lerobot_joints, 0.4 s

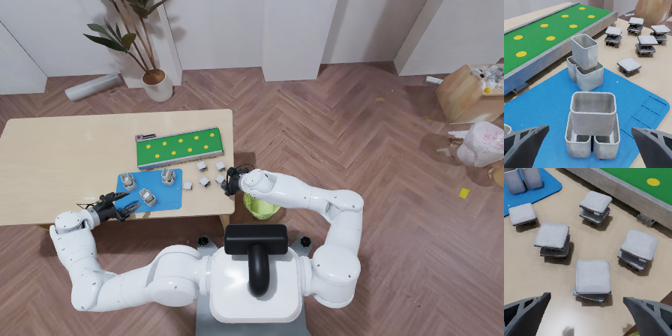R joints -34 -65 4 -95 72 36 -18, 441 121 84, 39 59 -71, 83 -56 0, 60. L joints 111 -28 -110 -56 -38 -11 -76, 337 522 109, 63 -57 -53, -67 -74 0, 67. Camera -83 3 1227, 46 1 -89, 0 -100 -1
{"right_j1.pos": -33.7, "right_j2.pos": -64.7, "right_j3.pos": 4.0, "right_j4.pos": -94.5, "right_j5.pos": 71.7, "right_j6.pos": 35.7, "right_j7.pos": -17.9, "right_grip.pos": 71, "left_j1.pos": 111.3, "left_j2.pos": -27.7, "left_j3.pos": -110.2, "left_j4.pos": -56.1, "left_j5.pos": -37.9, "left_j6.pos": -10.9, "left_j7.pos": -75.6, "left_grip.pos": 80}

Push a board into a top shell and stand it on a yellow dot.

{"right_j1.pos": -33.2, "right_j2.pos": -65.3, "right_j3.pos": 3.4, "right_j4.pos": -92.8, "right_j5.pos": 71.0, "right_j6.pos": 35.4, "right_j7.pos": -16.0, "right_grip.pos": 69, "left_j1.pos": 111.3, "left_j2.pos": -27.7, "left_j3.pos": -110.2, "left_j4.pos": -56.1, "left_j5.pos": -37.9, "left_j6.pos": -10.9, "left_j7.pos": -75.6, "left_grip.pos": 79}
